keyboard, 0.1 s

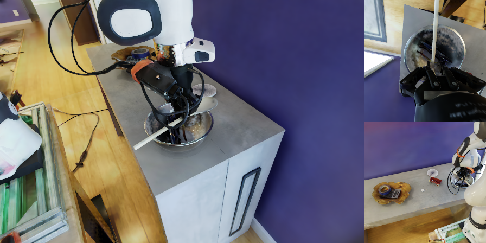R -20 351 442, 4 100 3, -67 0 74, 29. Camera 439, -4 64 76, 100 6 0

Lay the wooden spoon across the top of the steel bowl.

> r4
